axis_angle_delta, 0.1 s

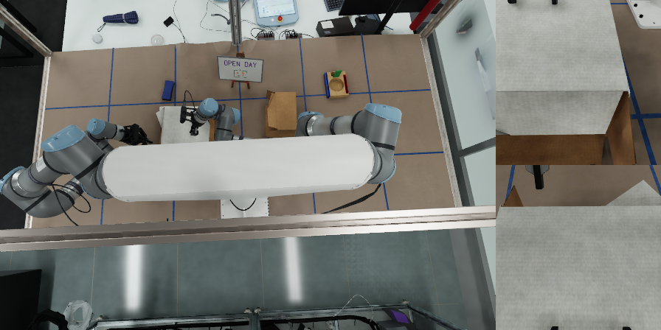R 380 262 155, 4 44 -90, 100 -8 0, 61. L 316 500 119, -4 -57 -82, -100 7 0, 0. Camera -189 -24 1645, 22 0 -98, -6 -100 -1

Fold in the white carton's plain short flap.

right position: -0.1 -0.1 -0.2; rotation: -0.93 0.35 0.13 0.3; gripper: 6.0
left position: -6.9 2.2 -0.4; rotation: 0.21 0.71 0.67 0.1; gripper: 0.0
